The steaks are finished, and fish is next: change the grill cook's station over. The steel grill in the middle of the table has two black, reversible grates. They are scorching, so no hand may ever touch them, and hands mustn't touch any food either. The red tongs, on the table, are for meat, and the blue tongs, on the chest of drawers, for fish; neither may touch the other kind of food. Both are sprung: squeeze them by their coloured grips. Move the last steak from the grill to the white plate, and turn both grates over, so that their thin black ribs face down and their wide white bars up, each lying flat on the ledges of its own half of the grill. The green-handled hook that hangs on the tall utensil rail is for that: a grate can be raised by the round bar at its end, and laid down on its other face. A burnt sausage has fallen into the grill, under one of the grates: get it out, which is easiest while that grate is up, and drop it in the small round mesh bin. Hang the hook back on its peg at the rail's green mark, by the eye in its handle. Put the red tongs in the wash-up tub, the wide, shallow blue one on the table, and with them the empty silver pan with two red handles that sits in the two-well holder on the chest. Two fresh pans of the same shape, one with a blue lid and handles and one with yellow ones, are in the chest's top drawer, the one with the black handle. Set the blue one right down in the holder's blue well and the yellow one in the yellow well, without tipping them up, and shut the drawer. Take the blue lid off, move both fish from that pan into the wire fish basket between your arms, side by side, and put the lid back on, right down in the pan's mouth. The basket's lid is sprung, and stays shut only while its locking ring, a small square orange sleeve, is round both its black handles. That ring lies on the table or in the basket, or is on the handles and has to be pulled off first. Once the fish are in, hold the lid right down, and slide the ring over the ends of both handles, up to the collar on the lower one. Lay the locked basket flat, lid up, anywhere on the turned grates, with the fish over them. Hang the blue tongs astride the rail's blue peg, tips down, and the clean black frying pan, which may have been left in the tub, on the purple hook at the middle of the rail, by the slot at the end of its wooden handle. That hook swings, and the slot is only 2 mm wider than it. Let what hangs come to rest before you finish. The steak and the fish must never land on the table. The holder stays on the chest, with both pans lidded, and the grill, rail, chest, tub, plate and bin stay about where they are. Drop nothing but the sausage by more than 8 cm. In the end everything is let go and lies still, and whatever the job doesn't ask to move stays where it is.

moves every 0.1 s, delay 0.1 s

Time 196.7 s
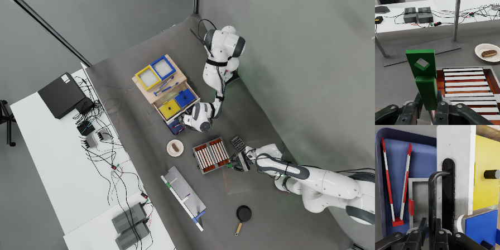C580 R496832328468585541447448567014e546708397 L570817231428562469462502592020e694702204

hold
R499500504 L493489505499499500490
R497499506 L487478510
R497499506501500499514 L473478507499497501490
R497499506501500499511 L461484502500496501490
R497499506501500499511 L454495497500494500490
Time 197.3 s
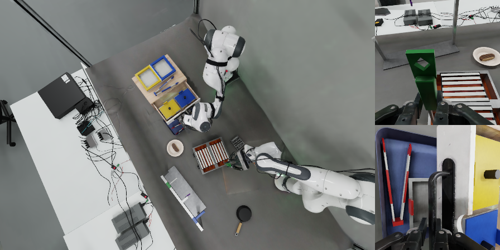C580 R496832328468585541446448566024e546708397 L564810233428561467460502592020e692702204

R497499507 L450506495500494499490
R497501508 L446512494500493498490
R498501508 L444513494500494498490
R498501507 L455510497500496499490
R498501507 L455507497500496499490
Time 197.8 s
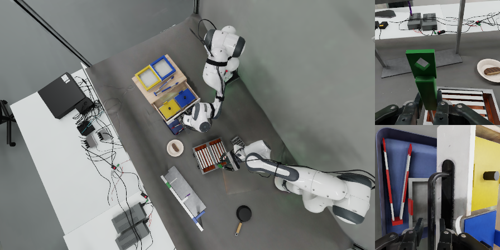C580 R496832328468585542446448566025e546708397 L548810231432562462453502588020e678704204

R498501507 L453504496500496500490
R498501507 L449501495500495501490
R498501507 L458501496500496501490
R498501506 L456503496500496501490
R499501505 L454504496500495501490
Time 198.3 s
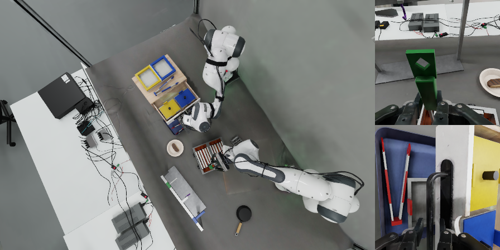C580 R495832328469585542446448566025e546708397 L534811229434563458448502586020e664708203

R501501504 L449503496500495501490
R501501504 L457503497500496501490
R503495501 L455504497500496500490
R505489498 L454504496500495500490
R507483495 L449502496500494501490
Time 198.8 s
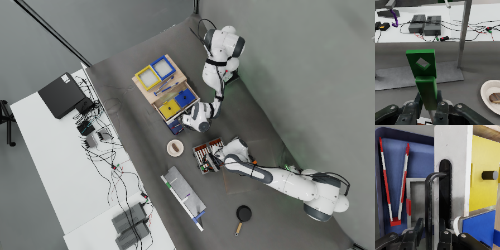C580 R495832329469585542446448566025e546708397 L519812227436562454444503583020e652714203

R507482494 L458502498501495501490
R507476492 L457503498501495500490
R507472493 L455503497501495500490
R506468493 L450501496500494501490
R505474494 L460501498500495501490
